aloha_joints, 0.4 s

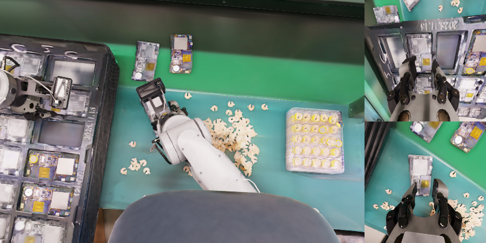R joints -64 -93 43 -81 -83 16 65, 418 89 46, 45 27 -85, 52 -85 0, 38. L joints -47 -61 102 -95 37 -19 33, 387 355 179, 10 -36 -93, -99 5 -13, 38. Camera 187 22 1028, 21 2 -98, 8 -100 0
[-0.824, -1.064, 1.784, -1.656, 0.643, -0.332, 0.577, 0.32, -1.121, -1.631, 0.755, -1.407, -1.446, 0.280, 1.127, 0.32]

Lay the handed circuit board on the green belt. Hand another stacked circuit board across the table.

[-0.735, -1.052, 1.753, -1.622, 0.633, -0.296, 0.558, 0.32, -1.125, -1.636, 0.759, -1.325, -1.431, 0.268, 1.052, 0.33]
